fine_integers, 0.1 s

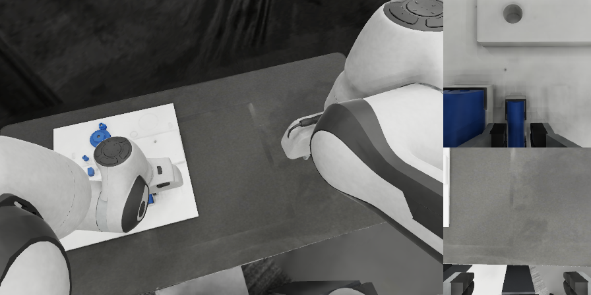R 325 -249 316, -4 -1 -100, -1 -100 1, 77. L 441 137 31, 1 0 -100, -5 -100 0, 20. Camera 167 8 790, 41 -12 -90, -30 -95 -1
32519,-24901,31599,31311,-90,-582,7734,44096,13688,3143,31404,-707,117,2000

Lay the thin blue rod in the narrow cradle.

32520,-24901,31600,31311,-90,-582,7766,43993,13895,4046,31398,-711,-30,2140
